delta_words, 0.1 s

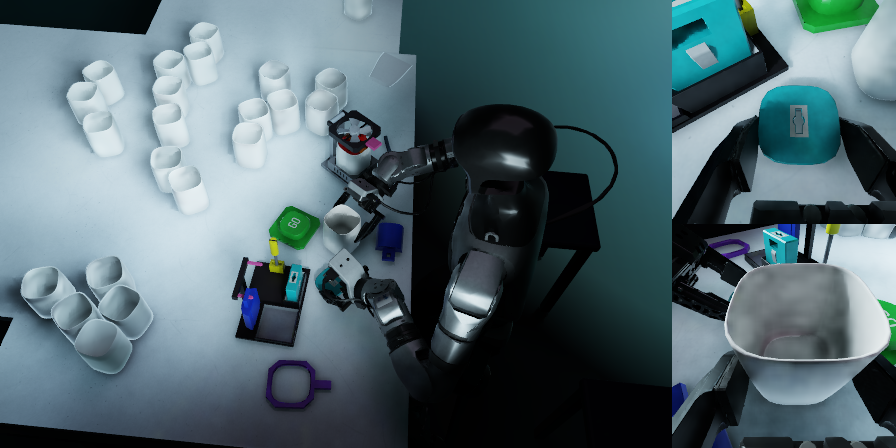R 24 1047 702, -61 42 -67, -74 0 67, 72. L 0 1077 581, -57 64 52, 68 0 74, 65. Camera 1090, 0 83 56, 100 0 0

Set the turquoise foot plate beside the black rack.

R right 0 close 12 L right 2 away 2 cw 1 close 12
